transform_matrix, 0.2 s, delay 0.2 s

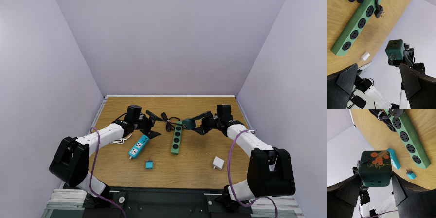R 360 -153 174, 53 61 -58, -60 -21 -77, 57. L 340 32 168, 45 -68 -58, 54 -30 78, 82. Camera -122 -21 828, 67 5 -74, 3 -100 -3
right matrix: 0.592 -0.605 0.532 0.360 -0.762 -0.207 0.613 -0.153 -0.261 -0.769 -0.584 0.174; gripper: 0.057
left matrix: 0.710 0.544 0.447 0.340 0.663 -0.304 -0.684 0.032 -0.236 0.782 -0.576 0.168; gripper: 0.082

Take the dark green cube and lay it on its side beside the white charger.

right matrix: 0.629 -0.681 0.374 0.314 -0.744 -0.390 0.542 -0.211 -0.223 -0.620 -0.752 0.160; gripper: 0.044
left matrix: 0.811 0.528 0.254 0.303 0.555 -0.556 -0.618 0.048 -0.185 0.642 -0.744 0.152; gripper: 0.083
